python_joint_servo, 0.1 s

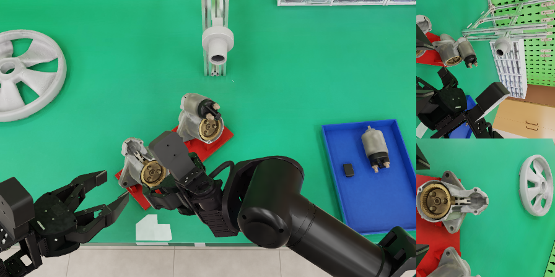R joints -35 -16 56 -104 -63 57 -34, 458 114 139, 54 51 -66, 69 -73 0, 91. L joints 33 40 20 -147 44 42 -19, 378 183 263, 69 -64 -33, -66 -75 5, 52. Camera 155 3 885, 46 3 -89, 2 -100 -2
right.servo_j([-0.612, -0.279, 0.976, -1.818, -1.108, 0.992, -0.599])
right.gripper.move(0.091)
left.servo_j([0.574, 0.692, 0.347, -2.558, 0.775, 0.729, -0.330])
left.gripper.move(0.052)

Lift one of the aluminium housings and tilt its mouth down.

right.servo_j([-0.619, -0.246, 1.030, -1.738, -1.044, 0.937, -0.543])
right.gripper.move(0.094)
